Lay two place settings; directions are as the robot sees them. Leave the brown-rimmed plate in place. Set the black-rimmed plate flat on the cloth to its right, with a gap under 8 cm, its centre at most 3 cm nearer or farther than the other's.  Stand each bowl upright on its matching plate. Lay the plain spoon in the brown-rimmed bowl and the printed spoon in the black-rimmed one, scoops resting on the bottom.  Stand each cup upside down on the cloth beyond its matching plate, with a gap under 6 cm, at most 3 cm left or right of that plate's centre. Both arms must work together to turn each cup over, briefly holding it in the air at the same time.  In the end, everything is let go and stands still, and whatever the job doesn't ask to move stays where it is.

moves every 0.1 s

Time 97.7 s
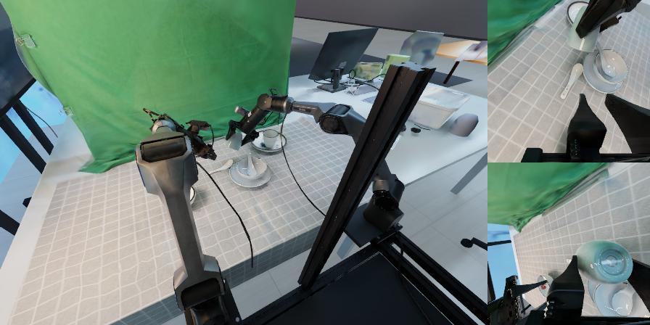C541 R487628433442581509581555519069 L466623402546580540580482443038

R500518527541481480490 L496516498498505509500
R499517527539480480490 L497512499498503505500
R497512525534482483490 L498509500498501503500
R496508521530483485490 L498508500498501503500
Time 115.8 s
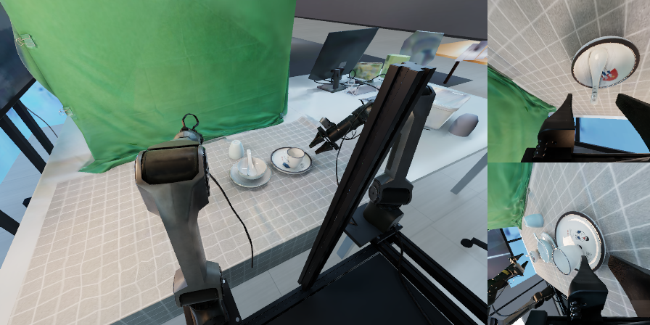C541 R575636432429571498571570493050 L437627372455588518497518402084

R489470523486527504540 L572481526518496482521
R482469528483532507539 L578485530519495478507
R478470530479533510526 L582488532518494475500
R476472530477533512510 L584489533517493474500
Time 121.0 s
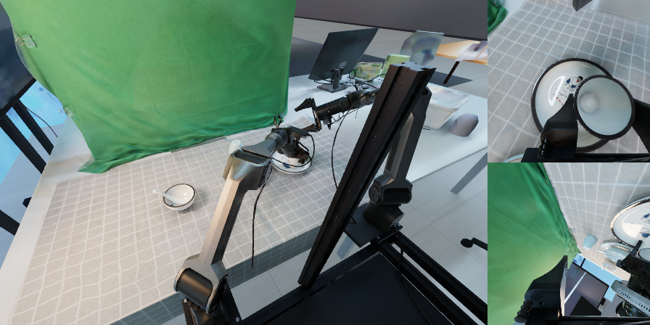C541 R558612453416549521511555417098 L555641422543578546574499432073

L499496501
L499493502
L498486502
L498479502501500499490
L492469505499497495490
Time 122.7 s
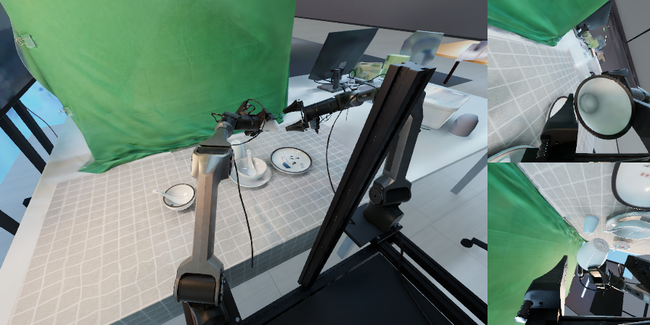C541 R541608446410541512498525403098 L524610445572534561553416485073

R473487489480505509500 L485488507499496486490
R487491496489504506500 L493491502500499493490
R495493500494503503500 L497493499501501497490
R498495501498502502500 L499493498
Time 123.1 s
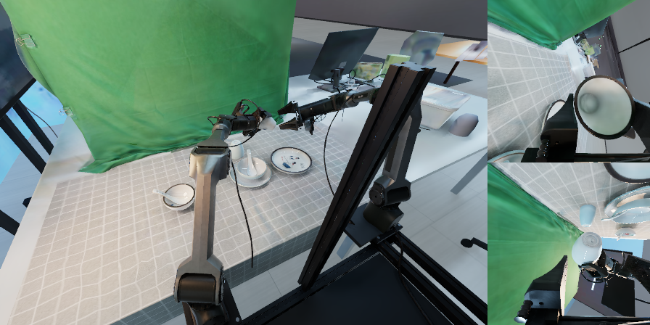C541 R536606444408538510494513401098 L521610447572529563546412488073

R499495501 L499493498
R499495501 L499492498
R499495500 L499491497
R499495500 L499491497
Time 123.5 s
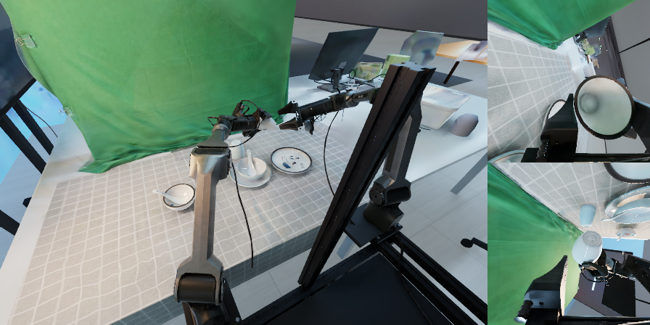C541 R536606444408538510494513401098 L521610447572529563546412488073

R499495501 L499490497
R499495501 L499490497
R499495500 L499491497
R499495500 L500490497
R499495501 L500490497
R499495501 L499490497
R499495501 L499490497
R499495500 L499491497
R499495500 L499490497
R499496500 L499490497
R500496500 L499491497
R500496500 L499491497
R500496500 L499490497
R499496500 L499491497
R499496500 L499490497
R500496500 L499490497
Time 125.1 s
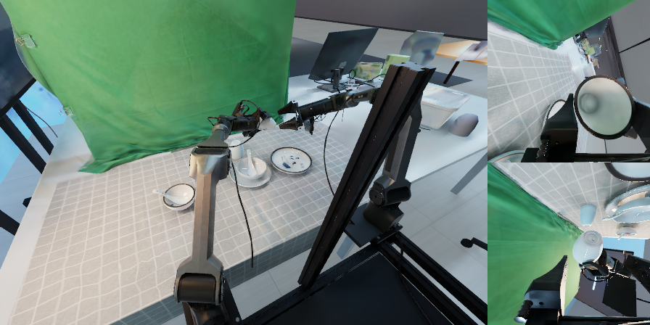C541 R536606444408537511493512401098 L521610447572529563546412488073

R500497500 L499491497
R500497500 L500490497
R496498500 L500490497
R493500501 L499491497
R485504503 L499490497
R478508505500500502500 L499490497
R473511507 L499491497
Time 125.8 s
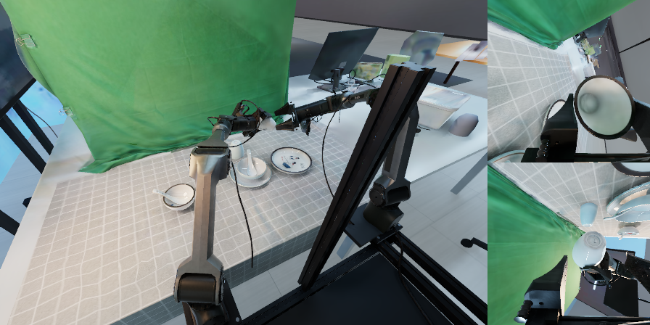C541 R531608444408537511493511401098 L521610447572529563546412488073

R472511508 L499491497
R475508507 L499491497
R479506506 L499490497
R485503505 L499490497
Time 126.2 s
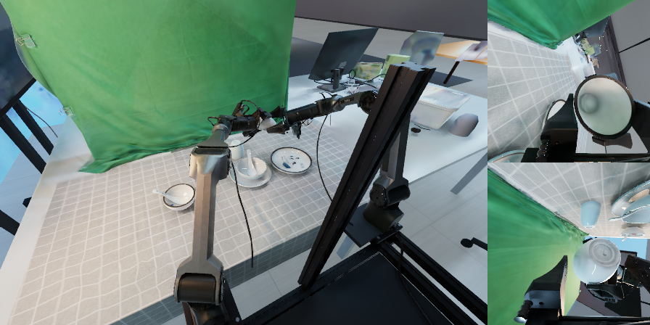C541 R523611445407537510494510401098 L521610447572529563546412488073

R490501505 L500491498
R495499504502500501460 L500491498
R497498504502500501460 L500491498
R498498503501500501461 L500491498
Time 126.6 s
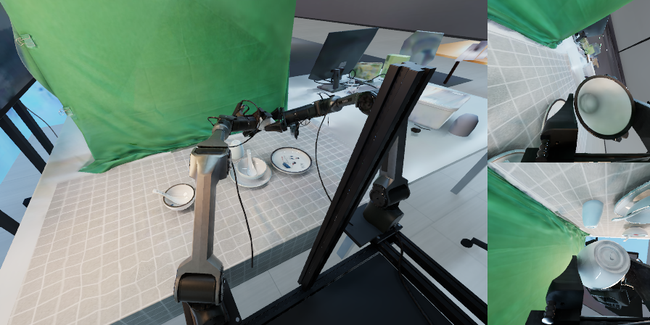C541 R521612446407536511493511401069 L522610447572529562546412488073

R498499502501500501477 L499491498
R498499502501500501477 L499491498
R499499502501500501477 L499492498
R499498502 L500491498
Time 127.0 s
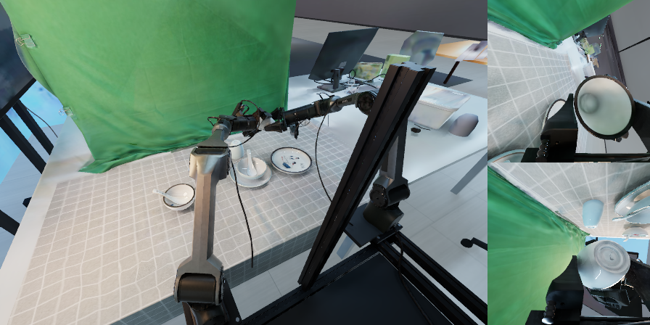C541 R521612446407536511493511401069 L522610447572529563546412488073

R499497502 L500491498
R498498502 L500491498
R498498502 L499491498
R499498502 L499492498501501499526
R499498502 L500494498501501499526
R499498502 L500494498501501499520
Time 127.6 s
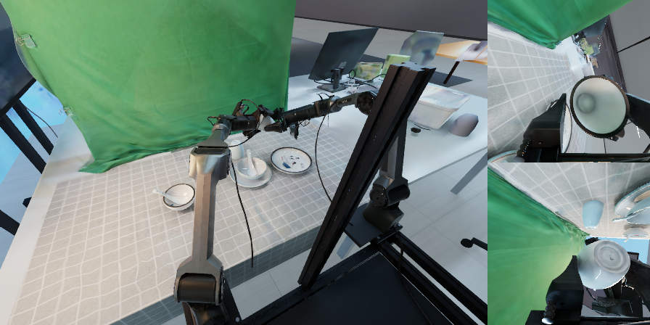C541 R521612446407536511493511401069 L522609447573528563545412487097

R499496501 L500496499
R500496502 L497497497
R502497504 L495497496
R504499506503498499490 L489496491
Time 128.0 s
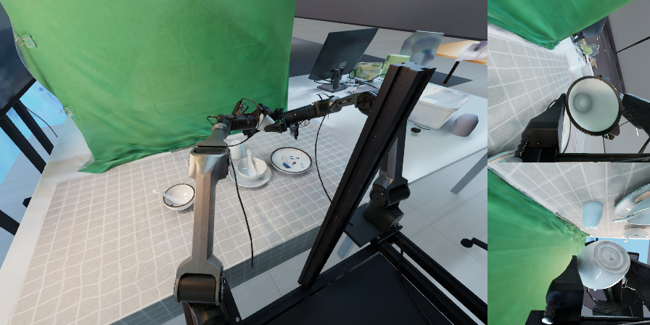C541 R521613446408537511493511401069 L521608446573528563545412487098

R507500509504496497490 L484496486
R510503511508493491490 L475494478498500503500
R511506511511490486490 L470494473496500505500
R511510510514487478490 L465497466491499509460
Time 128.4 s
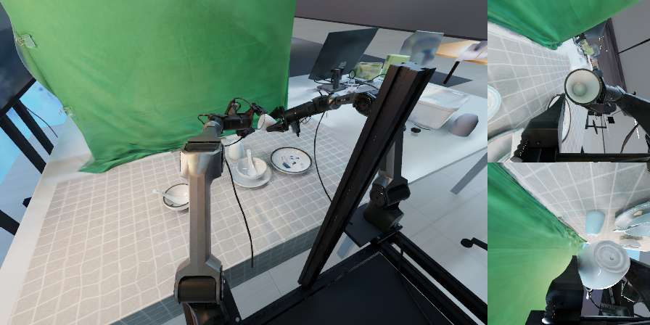C541 R524615450412546508502521402069 L513605440571531563547412490091

R510511509517486473490 L462504461487498514460
R510513508518486470490 L457514456480495519460
R509514509519486468490 L454521453477492522474
R508515509520488467490 L451525452475488524487
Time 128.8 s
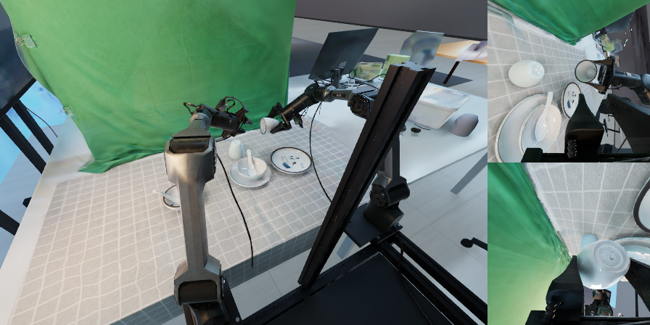C541 R527620453430571507527536411069 L500606426559555559563423509040

R510515511520489466490 L449528451475485526500
R511515513521491466490 L448530452476483527500
R512514515521492466490 L446531452477481528500
R512514516522493466490 L445532452479480529500
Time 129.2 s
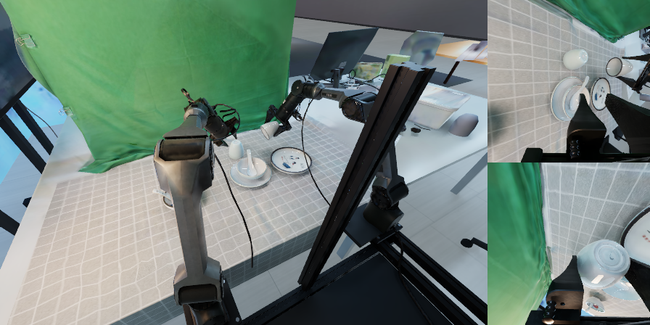C541 R529625455456588515550538423069 L485612413534579551576445534038

R512512517522493466490 L446532452481480530500
R512511518523493467490 L448533452483481531500
R512510518524493467490 L447533452485482532500
R511509519524492467490 L448532454487484533500
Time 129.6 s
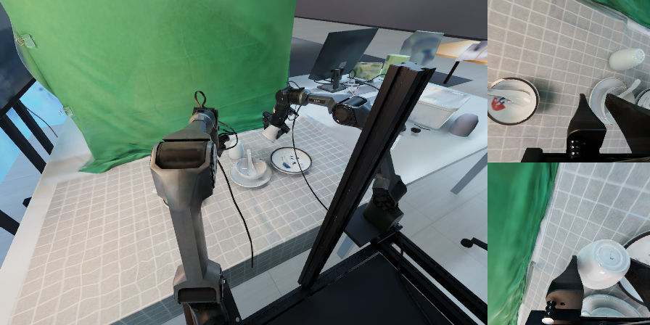C541 R532632458492593536574529439069 L467623395491593535578485561038

R511509520525492467490 L448531455488486533500
R510508519524491467490 L456525462491490530500
R510508518524490467490 L462520468493493527500
R508506516521490472490 L473512479495497520500
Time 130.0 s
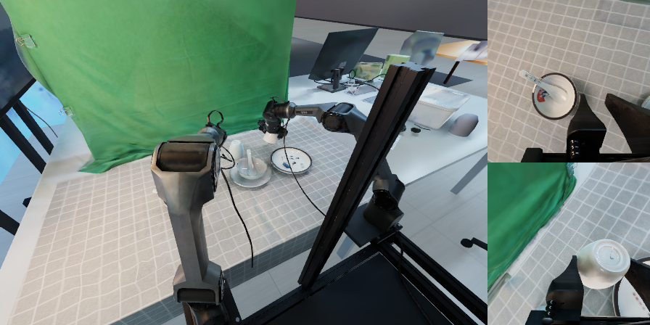C541 R534638462518580558588513455069 L454631384459588523571515569038

R506503514518490476490 L481508486497499514500
R503499512514493483490 L489504492498500508500
R501497510510494488490 L494503495499500505500
R501495507507497494490 L497501498499500503500
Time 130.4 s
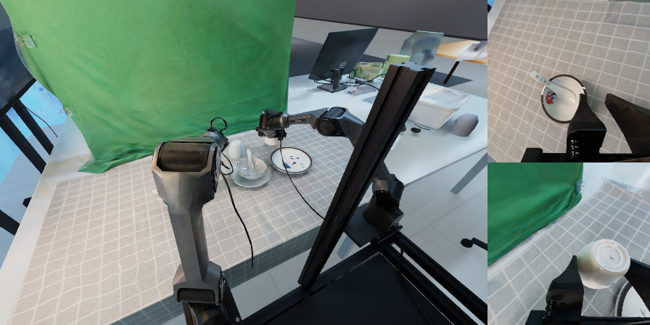C541 R535640465526568568593501464069 L451632381453585522569520570038

R502494505504499497490 L498501498
R502494504503499498490 L498501498
R502494503503499499490 L498501498499501503500
R502494503503499499490 L498501498
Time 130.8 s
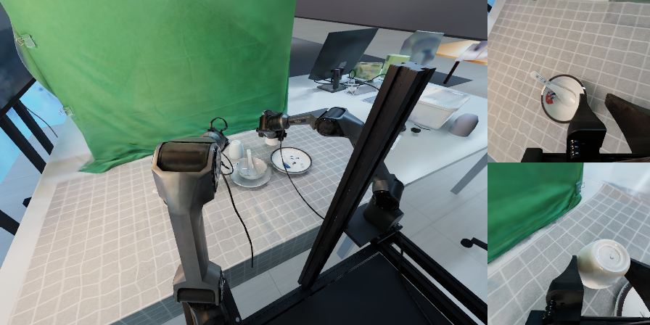C541 R535641464526567569593500464069 L451632381452585522568520570038

R501494504 L498501498
R499492504 L497502497
R499491504 L497502497
R500491505 L498501498
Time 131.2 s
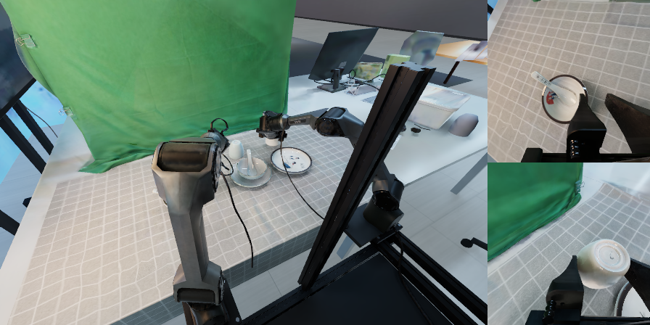C541 R535641464527567569593500464069 L451632381452585522569521570038

R500491504 L499501499
R499491504
R499491504 L498501499
R500491505 L498501499
R499491505 L498501499
R499491504 L498501499
R500491504 L498501499
R500491505 L499501498
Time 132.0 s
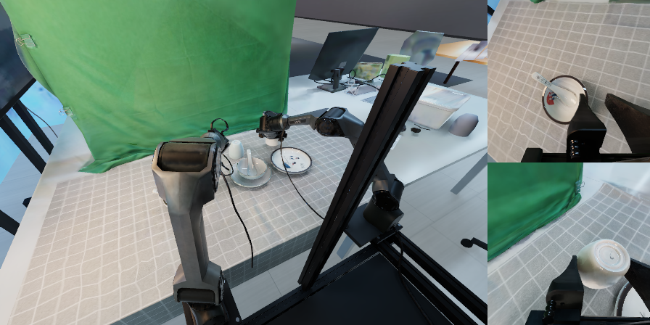C541 R535641464527567569593500464069 L451632381451584522569522569038

R499491505 L499501498
R499491504
R499491504
R500491504
R500491505
R499491505
R499491504
R499491504
R499492504 L499504500
R499493505 L498508499
R499497505503500499490 L497517498
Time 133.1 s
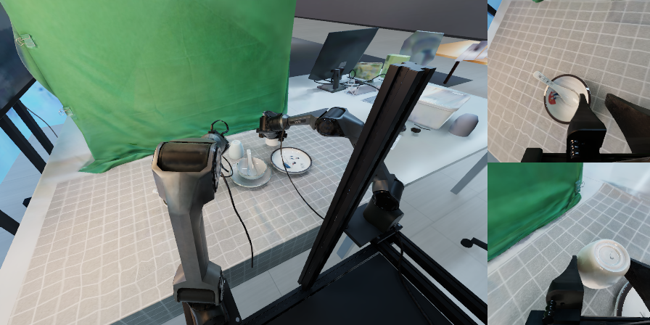C541 R535641464527567569593500464069 L450633380450584521568524569038

R499500504503499499490 L496524499
R499504504503499498490 L496528500
R499507504503499498490 L496528500
R499508504503499498490 L496521501
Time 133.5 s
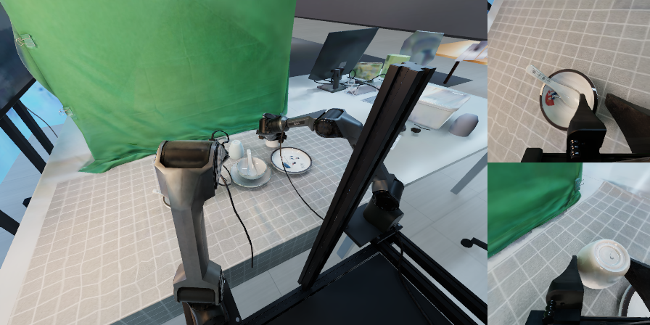C541 R536644465528567569593499464069 L449641378449584520568524569038

R500508503 L497515502
R500504503 L498508503501500499462
R500502503 L499505502500500499462
R499501503 L499504502500500499478
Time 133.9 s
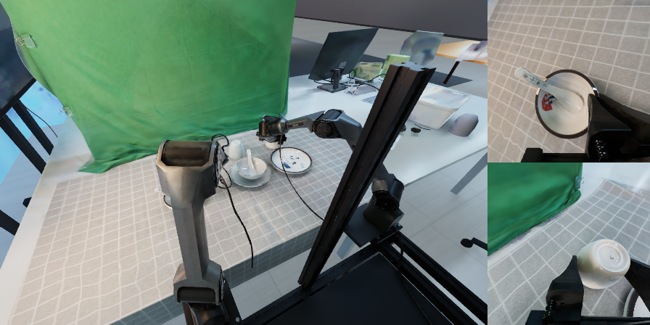C541 R536646465528566570593500463069 L449643379450584521569524569009

R499501503 L500504502500500499493
R500501502501499499530 L499504501500500499492
R500502502501499499530 L499504502500500499492
R500502502501499499523 L499501502
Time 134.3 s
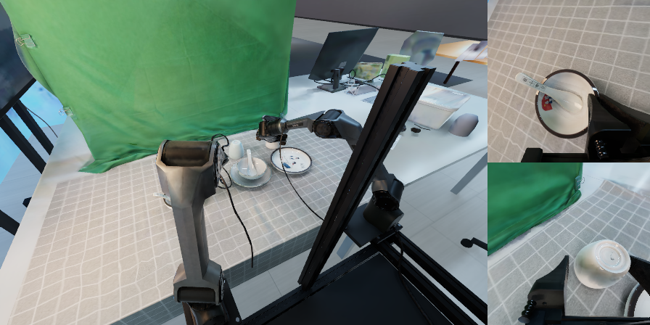C541 R536646465528566570593500464094 L449643379450584521569524569009

R500502502501499499505 L499498502
R499499500 L502492503500502499492
R498497497 L505485504500503499492
R496491491 L513475508501507499492
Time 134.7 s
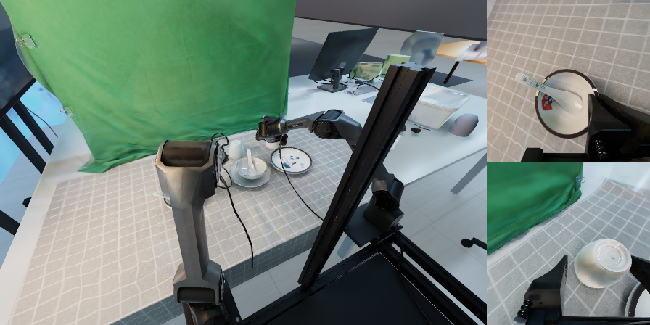C541 R535646464527566570593499464098 L450642378451585521570524567009

R494485485 L520465512501511500492
R498475479499499498500 L534461517502518500492
R504467474497499498500 L543461520502522500492
R520464472492497497500 L550465522501525500492
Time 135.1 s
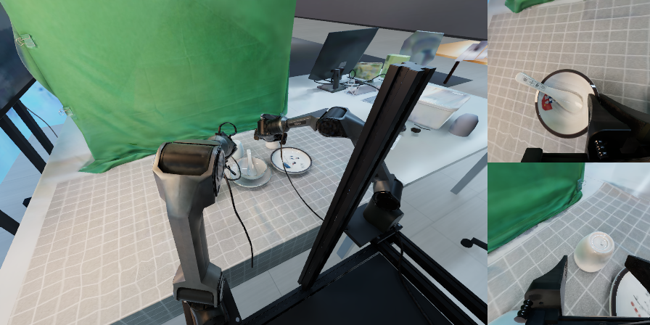C541 R533639457526567570594498467098 L461632383456584530582524553009

R532463472488494496500 L553467523501527500492
R550465473484490496500 L555470522501528500492
R561466475481488497500 L556471522502528500492
R568469475482486500500 L557473523502529499492
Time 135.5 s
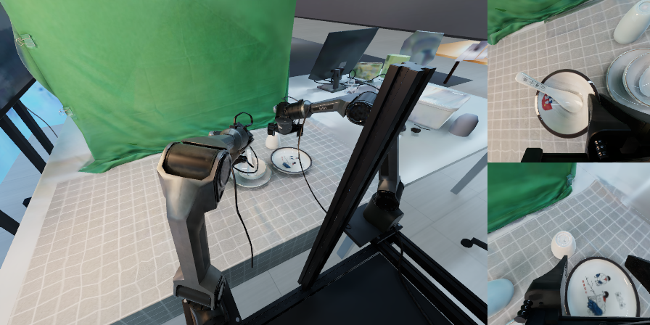C541 R549627448522578558597490477098 L478625389467585542594524526009

R570471474484485502500 L557475524502529499492
R570474472489485505500 L558480524502529499492
R570476472492485507500 L559484524502530500492
R569479472498488507500 L560488525502530500492
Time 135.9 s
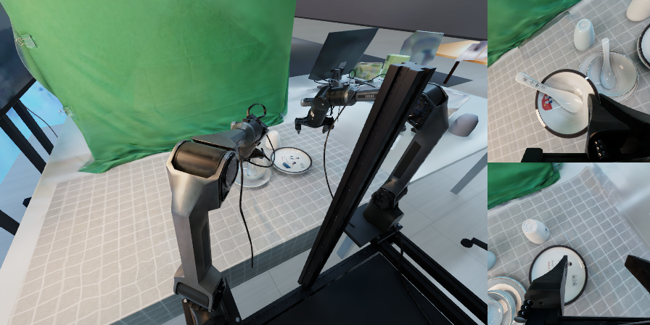C541 R574618438509587549600494492098 L495621394481586548597524496009

R567482473502489507500 L562488527503531499492
R556486477505493505500 L563490527504531498492
R547488481506495504500 L564492527504531497492
R532492488506497503500 L564494527505530497492
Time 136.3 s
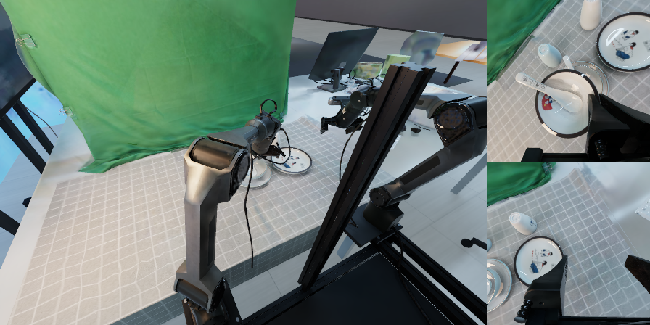C541 R593614429500586552600501498098 L514622401497587550591524465009

R522494493505498502500 L564496527505530497492
R510496498504498501500 L563498527505530497492
R504496501503499500500 L563499528506530497492
R501497502 L561500527506529497492
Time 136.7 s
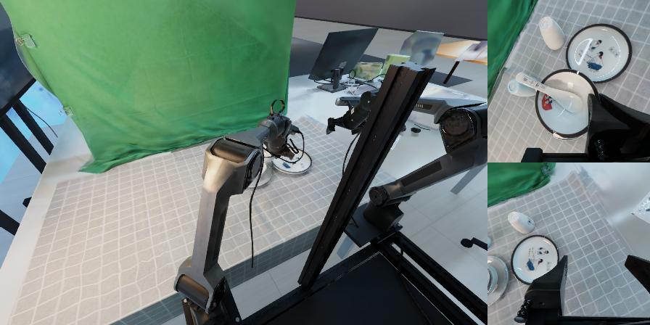C541 R597613428498584554600502500098 L532626407513587547575522438009

R501497502 L561501527506529496492
R501497502 L559502525506527496492
R501497502 L556504522506526496492
R501497502 L547504518505522497492
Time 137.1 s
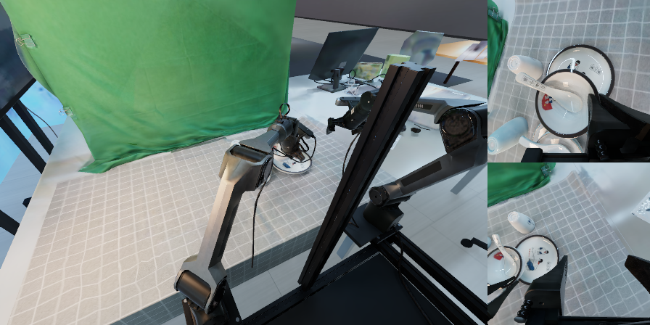C541 R597613428498584554600502500098 L547632413526587543557522421009

R501497502 L540503515505519497492
R501497502 L528497511505513497492
R501498501 L520492509505509496492
L513487507505505496492
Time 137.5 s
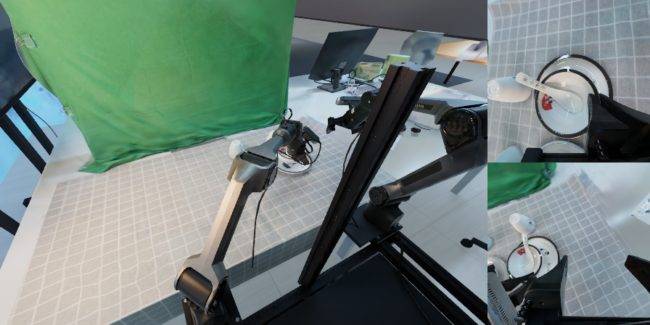C541 R597612428498584555600502500098 L556638415532587537543521412009

L510483507505503496492
L508482507505501496492
L508482507505501496492
L507482507505501496492
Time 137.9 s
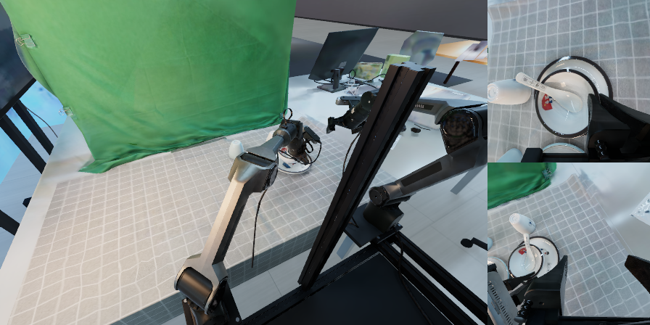C541 R597612428498583555600502500098 L556638416533587537542521412009

L507483506505501496492
L507483506505501496492
L507483506505501496492
L507483506505501496492
L507483506505501496492
L507483506505501496492
L506484506505501496492
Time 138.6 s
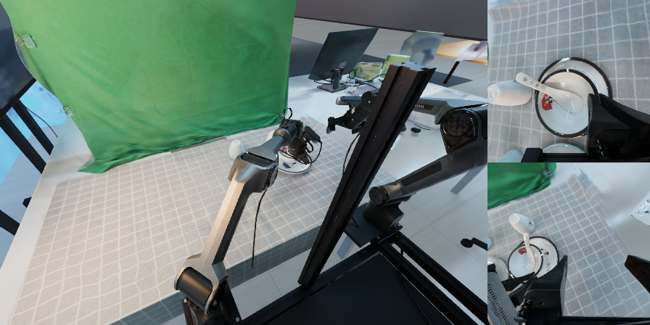C541 R597612428498583555600502500098 L557637416534586537542522412009

L505487506504500496492
L503489504503500497492
L502491503502500498492
L501491504
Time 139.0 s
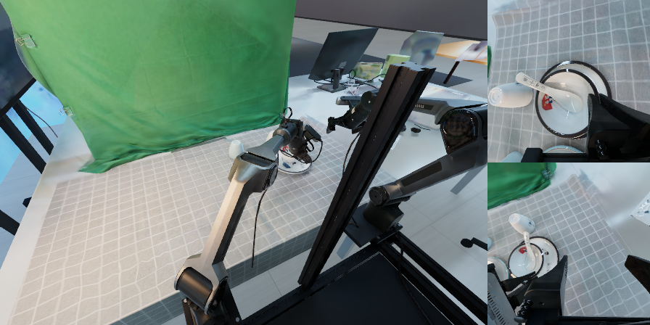C541 R597612428498583555600502500098 L558636417536585538542522412009

L501491504
L501494503
L500496501
L500497501
L500498501
L500497501
L500497501
L500498501
L500498501
L500499501
L500500501
L500504501
L500508501
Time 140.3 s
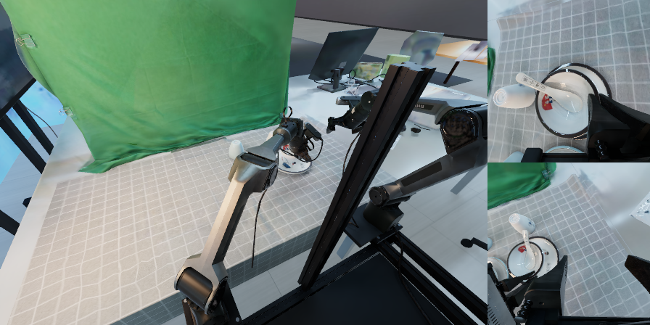C541 R597612428498583555600502500098 L558636417536585539542523412009

L500512501500500500492
L500514502500500501492
L500513502
L500515502499500500492
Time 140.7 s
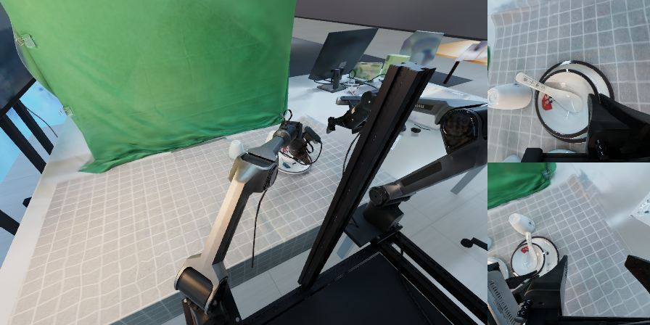C541 R597612428498583555600502500098 L558639417536585538541522412009

L500513502
L500510501
L500505502
L499504502
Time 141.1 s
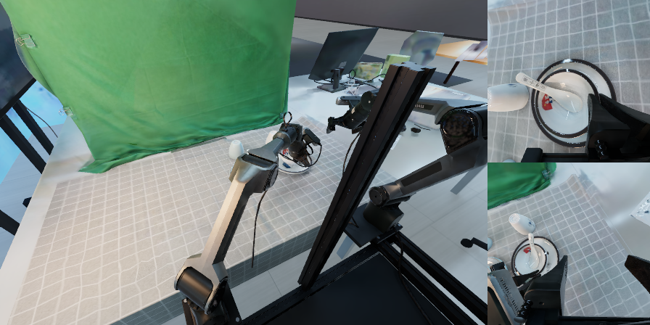C541 R597612428498583555600502500098 L558641417536585538541522411009

L499505501500499500522
L499505501500499501522
L499506500499499501516
L498507499
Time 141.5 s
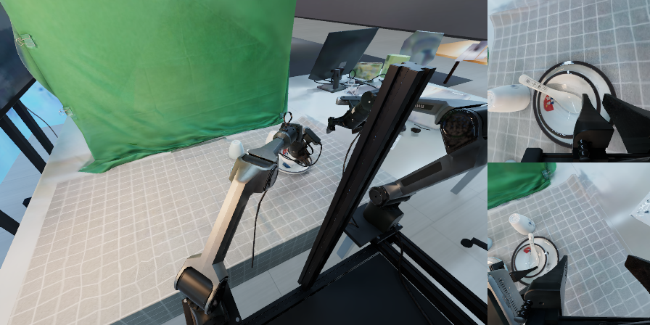C541 R597612428498583555600502500098 L559640418537584539541523412029

L498505498
L498504496
L496497494497499502500
L495490492497499502500
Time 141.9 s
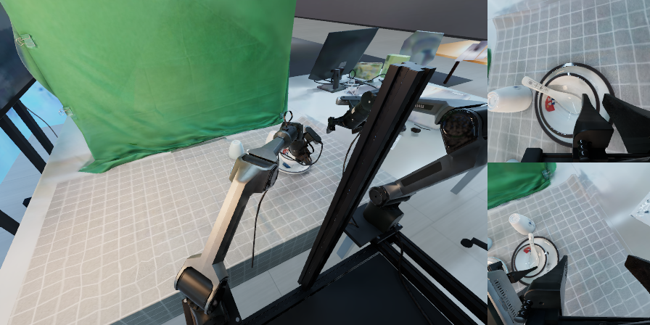C541 R597612428498583555600502500098 L559638418537584539541523412030

L486481488496497502540
L479476485495494502540
L462478480493490502540
L448484478491487503534
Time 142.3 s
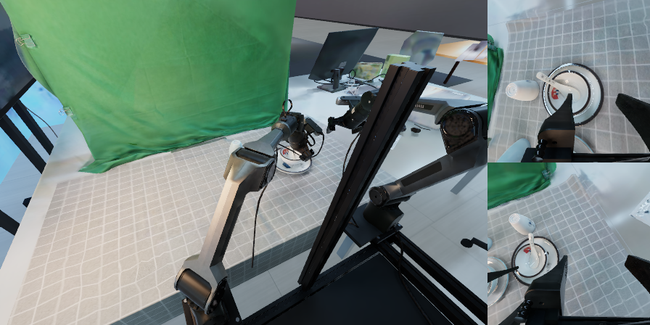C541 R597612428498583555600502500098 L554626413536584540545522414084

L435491475490484503521
L426494475490482502507
L422497474491480502500
L422497474492479501500
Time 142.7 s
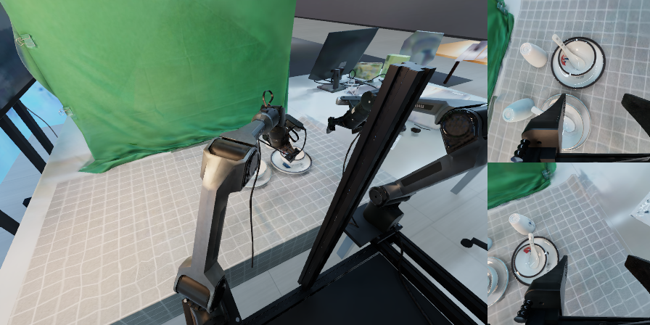C541 R597612428498583555600502500098 L532620404527588539560516422098

L422498474494477500500
L422500473494476499500
L422504473495475499500
L424507473495475499500
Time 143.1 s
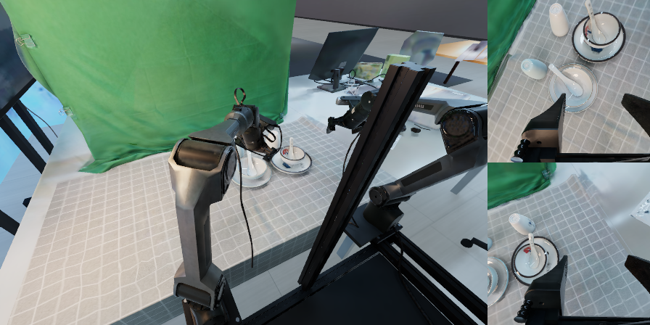C541 R597612428498583555600502500098 L508617396519589541578512439098

L434509475496478499500
L443510477496480500500
L459511483496485500500
L471511487497489500500
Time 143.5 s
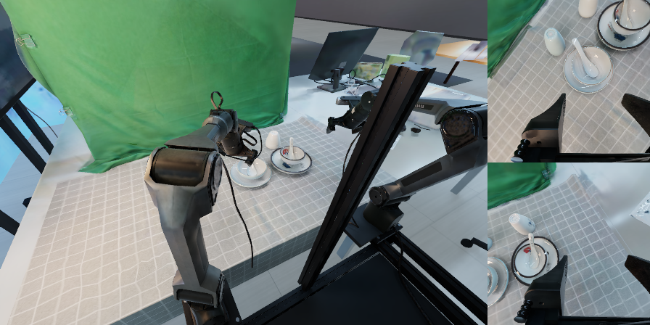C541 R597612428498583555600502500098 L491616390511589543589510455098

L483511492497494500500
L490510495497496500500
L493509496497498501500
L495509496497498500500
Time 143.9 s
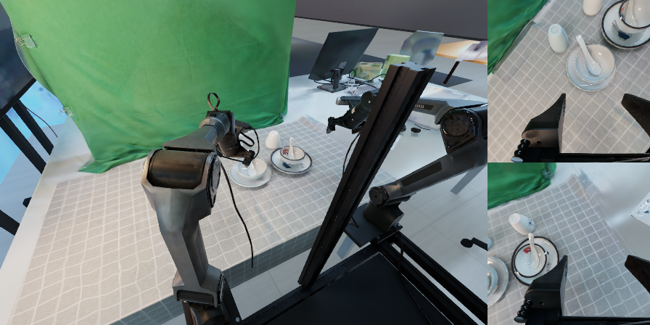C541 R597612428498583555600502500098 L490617389511589544590510457098

L495509496497498500500
L495510496497498501500
L495510496497498501500
L495510496497498500500
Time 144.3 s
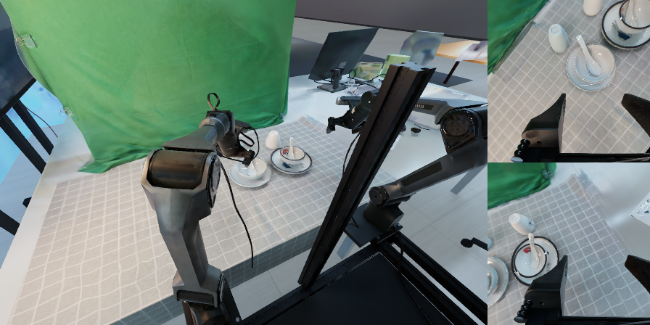C541 R597612428498583555600502500098 L490616389511589544590510457098

L495510496497498500500
L495510496497498500500
L495510496497498501500
L495510496497498501500
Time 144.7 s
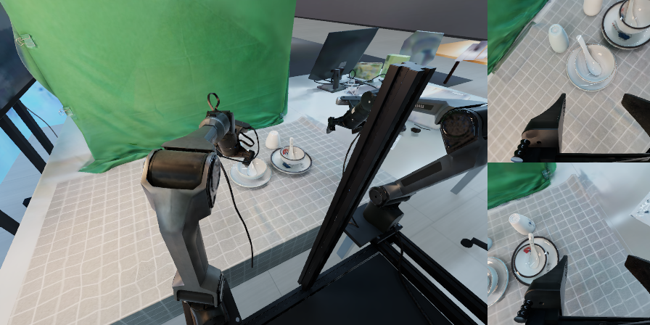C541 R597612428498583555600502500098 L490617389511589544590510458098

L495510496497498501500
L495510496497498500500
L494509496497498500500
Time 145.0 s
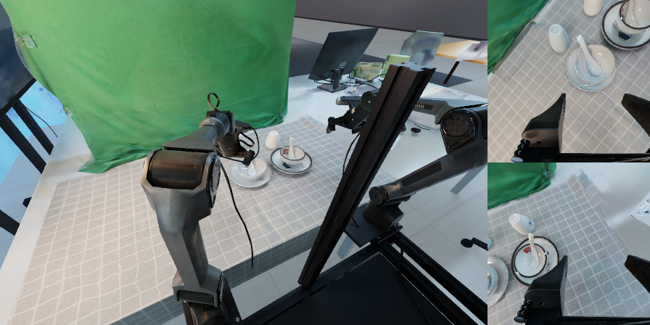C541 R597612428498583555600502500098 L490617389511589544590510458098

L495509496497498501500
L495510496497499501500
L495510496496498501500
L495510496496498500500
L495510496497498501500
L495510496497498501500
L495510496496498501500
L494510496496498500500
L494510496497498500500
L495510496497499501500
L495510496496499501500
L496510496496499501500
L495510496497499501500
L495510496497499501500
L495510496496499501500
L495510496496498501500
L495510496497498501500
L495509496497499501500
L495510496496498500500
L495510496496498501500
done
